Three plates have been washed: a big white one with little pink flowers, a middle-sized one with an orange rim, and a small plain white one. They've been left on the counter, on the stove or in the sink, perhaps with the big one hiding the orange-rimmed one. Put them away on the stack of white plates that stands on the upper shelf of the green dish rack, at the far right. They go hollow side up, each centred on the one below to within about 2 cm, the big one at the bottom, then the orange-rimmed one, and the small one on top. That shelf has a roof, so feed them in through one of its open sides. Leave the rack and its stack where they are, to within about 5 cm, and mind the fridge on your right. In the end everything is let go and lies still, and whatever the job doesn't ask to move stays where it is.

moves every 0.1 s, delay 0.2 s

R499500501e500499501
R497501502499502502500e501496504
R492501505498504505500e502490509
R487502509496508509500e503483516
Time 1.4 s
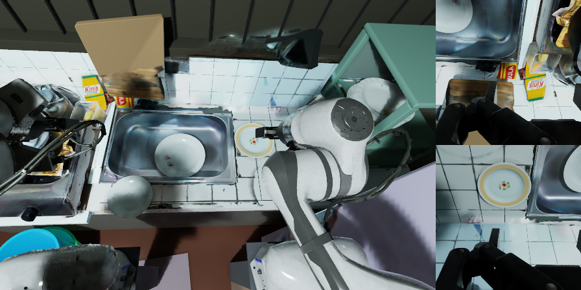C561 R558643341499589545400500498089e579596193 L406636337496585552400499494088e428598186

R480503514494510513500e504476525
R474503519492513516500e505468535
R470504525490516519500e505462545
R466506530487519521500e505457554
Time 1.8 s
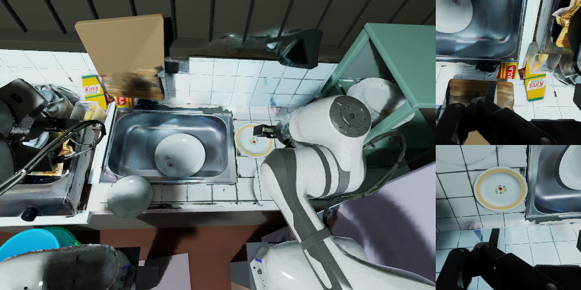C561 R556644342496590543400493506089e579594196 L406636337496585552400499494088e428598186

R463509535485523523500e504455563
R460512539483526523500e503455571
R458516542481528523500e501457578
R456520545478531523500e498460585
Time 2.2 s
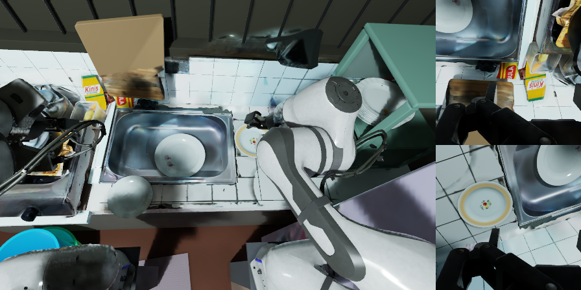C561 R547647347486593534407476527089e580585207 L406636337496585552400499494088e428598186

R455525548476534523500e495465591
R454531551474536522500e492471596
R454537553473538520500e489478600
R454543553471540518500e486485602
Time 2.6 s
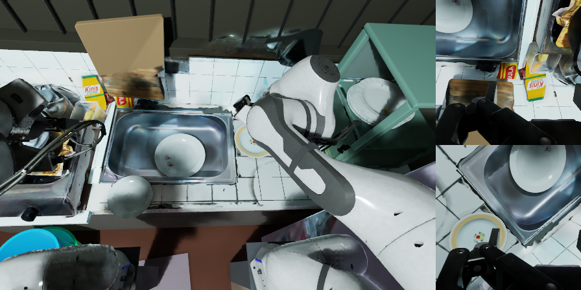C561 R535653356474594521427466560089e579575226 L406636337496585552400499494088e428598186

R454550553470541516500e482494603
R455556553469542514500e479502603
R457562551469543512500e476511601
R458568549468543510500e473519598
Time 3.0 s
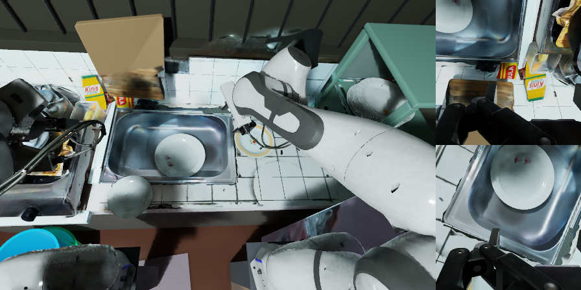C561 R522668369462592505468481593089e575571255 L406636337496585552400499494088e428598186

R461573546468543507500e471527594
R463577543469542505500e470534589
R466580539470541503500e468540583
R469581535471540501500e468545576
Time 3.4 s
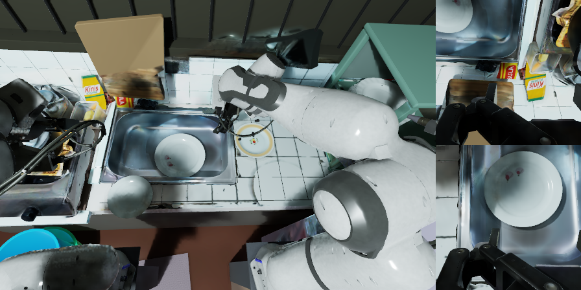C561 R511689378455589494511513599089e567575280 L406636337496585552400499494088e428598186

R472581530472539499500e469548568
R475580526474537498500e470550561
R478578522476535497500e471551553
R482574519478532497500e473550546
